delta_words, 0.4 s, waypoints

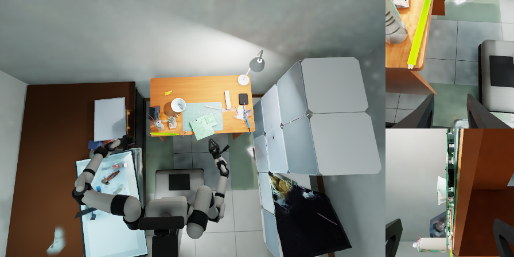R 130 1453 192, -37 0 93, 1 100 0, 89. L -377 1358 166, 73 68 8, 10 1 -100, 31. Camera 1465, 0 98 19, 100 0 0

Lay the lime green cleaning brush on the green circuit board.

R right 0 open 1 L right 62 down 16 away 67 cw 8 close 1
